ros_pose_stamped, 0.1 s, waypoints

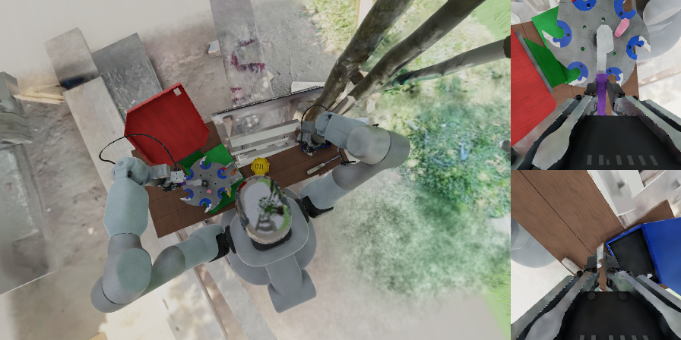R 238 -347 486, -8 10 -99, 77 -63 -13, 11. L 288 289 614, -11 -21 -97, -97 23 6, 18. Camera 51 23 1626, 17 -7 -98, -37 -93 0
right_pose: {position: {x: 0.2378, y: -0.3466, z: 0.4861}, orientation: {x: -0.902, y: -0.427, z: 0.015, w: 0.062}}
right_gripper: {position: 0.0107}
left_pose: {position: {x: 0.2885, y: 0.2888, z: 0.6139}, orientation: {x: 0.620, y: -0.775, z: 0.050, w: 0.108}}
left_gripper: {position: 0.0178}

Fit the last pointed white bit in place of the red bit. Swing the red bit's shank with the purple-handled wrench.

right_pose: {position: {x: 0.2388, y: -0.3195, z: 0.4854}, orientation: {x: -0.852, y: -0.518, z: 0.017, w: 0.068}}
right_gripper: {position: 0.0000}
left_pose: {position: {x: 0.2949, y: 0.2231, z: 0.6086}, orientation: {x: 0.618, y: -0.777, z: 0.049, w: 0.109}}
left_gripper: {position: 0.0000}
